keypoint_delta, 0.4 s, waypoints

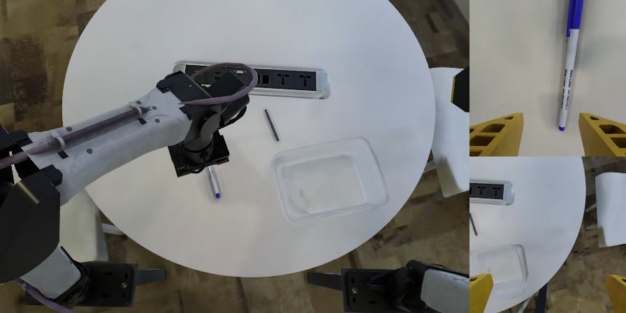R 361 399 228, -2 89 46, 100 2 0, 94. L -71 648 201, -4 100 -3, 94 5 33, 45. Camera 710, 0 95 31, 100 0 0

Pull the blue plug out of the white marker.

L509495503501499503510503506
